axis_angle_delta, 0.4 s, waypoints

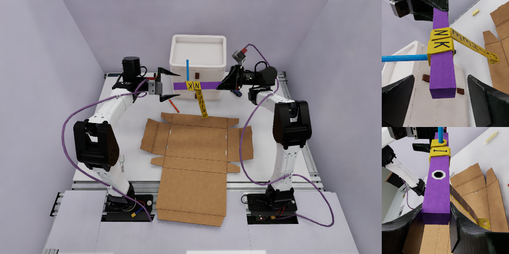R 427 -86 269, 0 100 6, 69 5 -72, 30. L 424 87 280, 1 -100 -7, -72 4 -69, 76. Camera -117 27 853, 51 1 -86, 0 -100 -2

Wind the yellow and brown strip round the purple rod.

right position: 0.0 0.0 0.0; rotation: -0.09 0.95 0.29 0.8; gripper: 0.0
left position: 0.1 -0.1 -0.2; rotation: -0.60 0.57 -0.57 0.3; gripper: 7.6
